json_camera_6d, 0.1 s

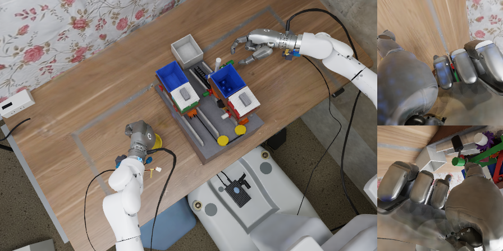R 181 -253 1133, -61 53 60, 52 83 -20, 36, tips -63 -139 237, -60 -183 237, -29 -143 139, -8 -143 134, 11 -149 126. L -201 41 1100, -66 -10 74, 37 -90 21, 88, tips -77 119 220, -79 224 220, -33 153 124, -12 156 120, 8 161 112. Camera 1205, 0 -24 -97
{"right": {"position": [0.181, -0.253, 1.133], "rotation": [0.598, -0.192, 0.779, 0.524, 0.829, -0.197], "gripper": 0.036, "thumb": [-0.063, -0.139, 0.237], "index": [-0.060, -0.183, 0.237], "middle": [-0.029, -0.143, 0.139], "ring": [-0.008, -0.143, 0.134], "little": [0.011, -0.149, 0.126]}, "left": {"position": [-0.201, 0.041, 1.100], "rotation": [-0.650, -0.414, -0.637, 0.370, -0.905, 0.211], "gripper": 0.088, "thumb": [-0.077, 0.119, 0.220], "index": [-0.079, 0.224, 0.220], "middle": [-0.033, 0.153, 0.124], "ring": [-0.012, 0.156, 0.120], "little": [0.008, 0.161, 0.112]}}

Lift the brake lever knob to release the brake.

{"right": {"position": [0.178, -0.250, 1.138], "rotation": [0.598, -0.192, 0.778, 0.522, 0.830, -0.196], "gripper": 0.037, "thumb": [-0.063, -0.139, 0.237], "index": [-0.059, -0.182, 0.237], "middle": [-0.029, -0.143, 0.139], "ring": [-0.008, -0.143, 0.134], "little": [0.011, -0.149, 0.126]}, "left": {"position": [-0.201, 0.041, 1.099], "rotation": [-0.649, -0.412, -0.639, 0.369, -0.905, 0.209], "gripper": 0.090, "thumb": [-0.077, 0.119, 0.220], "index": [-0.079, 0.223, 0.220], "middle": [-0.033, 0.153, 0.124], "ring": [-0.012, 0.156, 0.120], "little": [0.008, 0.161, 0.112]}}
